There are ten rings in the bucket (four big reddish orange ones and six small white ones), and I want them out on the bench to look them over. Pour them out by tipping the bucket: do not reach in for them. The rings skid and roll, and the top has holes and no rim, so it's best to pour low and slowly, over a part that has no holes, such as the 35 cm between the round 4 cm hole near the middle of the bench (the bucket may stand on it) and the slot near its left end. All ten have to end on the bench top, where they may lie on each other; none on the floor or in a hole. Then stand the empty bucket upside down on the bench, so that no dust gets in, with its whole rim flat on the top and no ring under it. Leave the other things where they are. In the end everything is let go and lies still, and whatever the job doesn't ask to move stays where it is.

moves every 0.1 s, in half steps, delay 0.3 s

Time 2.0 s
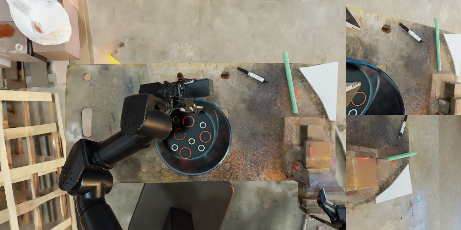C589 R643717191508557582600498492107e596712087 L525711265560580500505496400067e445683203

L491520489
L487526486499502498500
L491526489
L493528494
L496530495
L494532496
L496526495
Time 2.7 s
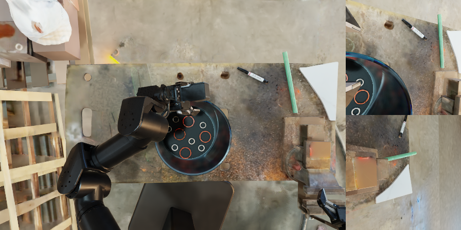C589 R643717191508557582600498492107e596712087 L524716263561579499504495400067e443685200

L497526499500498500487
L500528500502498499487
L499530498500500500491
L497530499500500500481
L497528499500500500483
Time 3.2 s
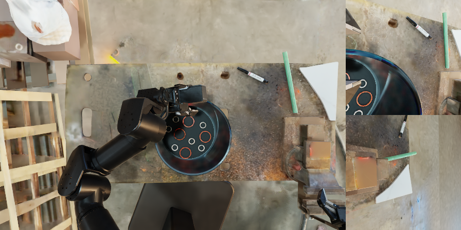C589 R643717191508557582600498492107e596712087 L523723262561579499505495400060e443688198

L499522498500500500489
L500510500500500500460
L502504499500500500462
L502502499500500500476
L500502500500500500490
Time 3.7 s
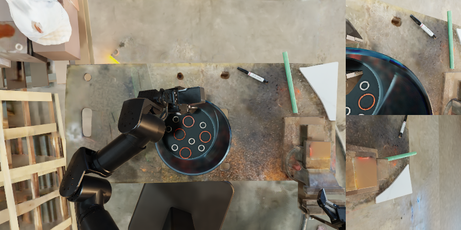C589 R643717191508557582600498492107e596712087 L522729262561579499505496400032e443690196

L500502500500500500490
L500502500500500500490
L500486500
L500472500
L502446499
L503430501
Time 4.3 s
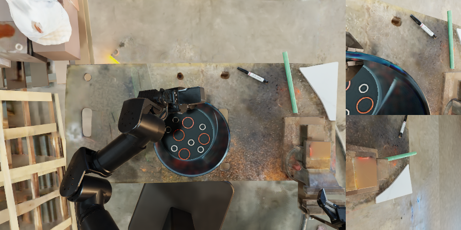C589 R643717191508557582600498492107e596712087 L522729262561579499505495400011e443690196

L503448503
L502474504
L500492500
L502492499
L502492499
